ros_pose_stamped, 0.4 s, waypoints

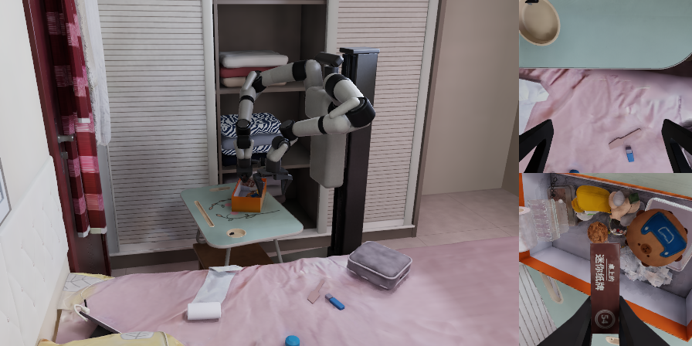R 321 -124 124, -13 -38 -92, 27 88 -40, 19. L 318 190 178, 4 3 -100, -100 -1 -4, 89. Camera 927 1695 851, -33 -88 -34, -94 35 0
right_pose: {position: {x: 0.3211, y: -0.1240, z: 0.1235}, orientation: {x: -0.145, y: -0.968, z: 0.201, w: 0.039}}
right_gripper: {position: 0.0185}
left_pose: {position: {x: 0.3177, y: 0.1903, z: 0.1785}, orientation: {x: -0.710, y: 0.703, z: -0.006, w: 0.023}}
left_gripper: {position: 0.0890}

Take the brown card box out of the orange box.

right_pose: {position: {x: 0.3225, y: -0.1246, z: 0.1337}, orientation: {x: -0.143, y: -0.968, z: 0.201, w: 0.041}}
right_gripper: {position: 0.0000}
